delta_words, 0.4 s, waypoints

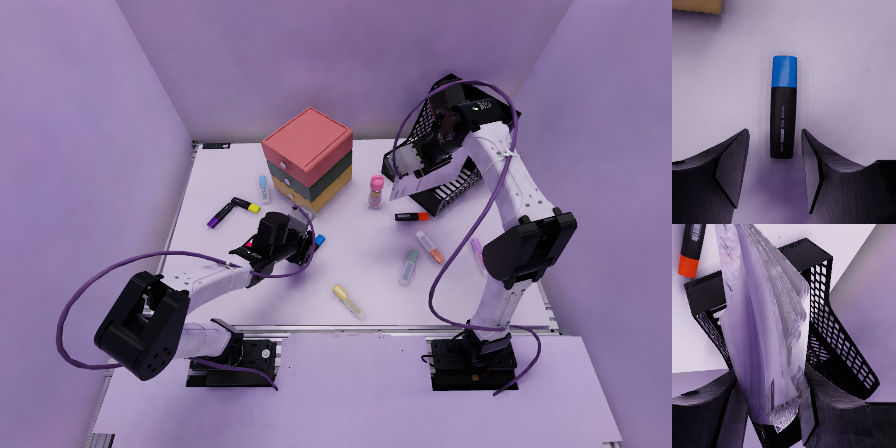R 215 596 562, -26 89 37, -45 -45 77, 34. L -114 790 414, 43 63 65, 83 0 -56, 43. Camera 854, -2 85 52, 100 2 0

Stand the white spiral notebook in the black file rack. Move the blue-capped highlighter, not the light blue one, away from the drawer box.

R right 60 down 5 away 30 tipaway 3 tipleft 1 close 34 L left 80 up 20 away 100 tipaway 4 ccw 27 tipright 1 open 13
